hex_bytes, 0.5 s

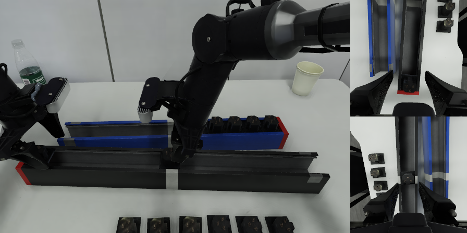R 6 337 312, -25 97 2, 4 -1 100, 49. L -248 349 320, 28 96 -1, 0 -1 -100, 78. Camera 435, 0 65 76, 100 0 0

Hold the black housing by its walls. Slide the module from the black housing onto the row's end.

83D7FC8128027F87F88537338107C7800800800390
